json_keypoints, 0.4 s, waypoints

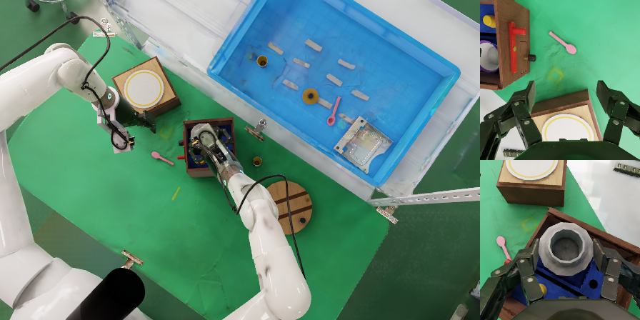R 503 132 159, 25 66 -71, 94 -35 0, 68. L 396 274 187, 0 -21 -98, -71 69 -15, 78. Camera 329 -141 1539, 13 10 -99, 60 -80 0
{"right": {"points": [472.6, 53.2, 244.2, 461.5, 147.9, 159.3, 543.5, 117.0, 159.2]}, "left": {"points": [396.3, 299.5, 304.6, 361.5, 307.5, 180.1, 430.6, 240.1, 194.7]}}

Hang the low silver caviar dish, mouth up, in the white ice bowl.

{"right": {"points": [472.5, 54.8, 223.1, 468.2, 147.2, 138.3, 537.2, 121.2, 138.4]}, "left": {"points": [396.2, 299.4, 304.5, 361.3, 307.3, 180.0, 430.4, 239.8, 194.7]}}
